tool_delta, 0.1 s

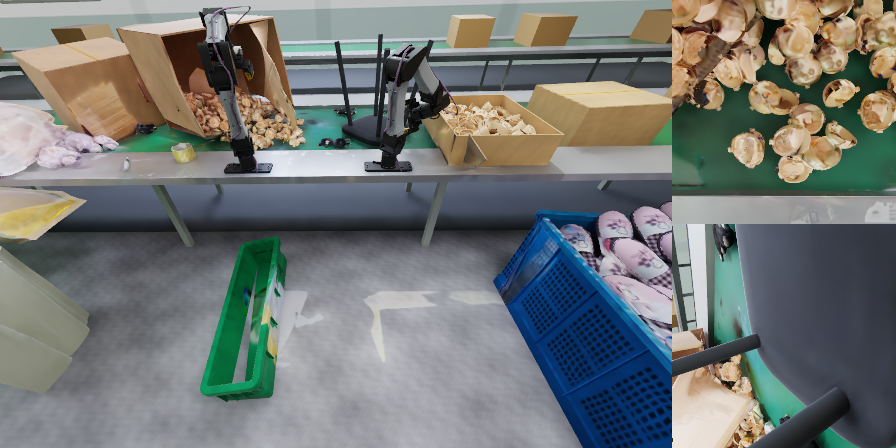R 307 481 1285, -49 47 73, 26 88 -40, 94. L -438 290 1300, -1 89 45, 100 0 1, 94. Camera 1273, -1 67 75, 100 2 0

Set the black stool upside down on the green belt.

R497505499496499501501 L500500500
